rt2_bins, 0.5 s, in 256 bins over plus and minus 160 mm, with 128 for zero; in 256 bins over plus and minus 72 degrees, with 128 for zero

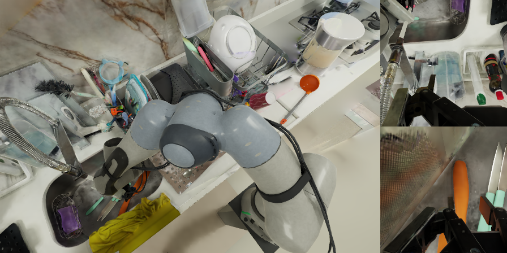R 382 172 77, -36 38 -85, 80 59 -8, 40. L 346 352 594, 48 2 -88, 2 100 3, 87. Camera 131 -47 1014, 36 -26 -90, -58 -81 0

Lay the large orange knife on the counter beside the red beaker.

0 116 142 99 128 128 128 139 128 128 128 128 128 128 1
